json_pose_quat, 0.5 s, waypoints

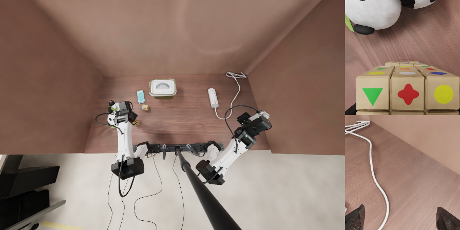R 195 -465 284, 57 -64 -51, -75 -67 1, 60. L 226 370 168, 21 37 -90, 85 -53 -2, 57. Camera 26 45 891, 30 -1 -95, -1 -100 0
{"right": {"position": [0.195, -0.465, 0.284], "rotation": [0.204, 0.795, -0.353, 0.450], "gripper": 0.060}, "left": {"position": [0.226, 0.370, 0.168], "rotation": [0.115, -0.854, -0.472, -0.189], "gripper": 0.057}}

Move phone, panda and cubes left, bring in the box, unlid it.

{"right": {"position": [0.196, -0.465, 0.284]}, "left": {"position": [0.229, 0.372, 0.140], "rotation": [0.100, -0.868, -0.453, -0.177], "gripper": 0.037}}
